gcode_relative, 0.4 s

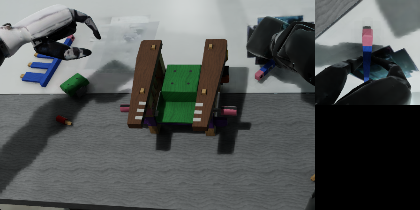R 623 -190 17, 36 -26 -90, 58 81 0, 11, tips 3 93 172, 5 130 183, -7 91 119, -28 92 121, -46 95 119. L 519 140 184, 1 -67 -75, 77 -48 43, 26, tips 14 104 164, 16 154 170, 22 103 108, 41 105 108, 58 110 105. Camera -27 -184 720, 58 25 -77, 16 -97 -19

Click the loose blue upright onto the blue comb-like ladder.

T1 G91 G1 X-13.2 Y15.2 Z49.7 A9.0 B2.1 C-2.1 S0.0
T2 G91 G1 X-4.6 Y-13.3 Z10.6 A6.1 B-4.6 C-0.7 S31.0
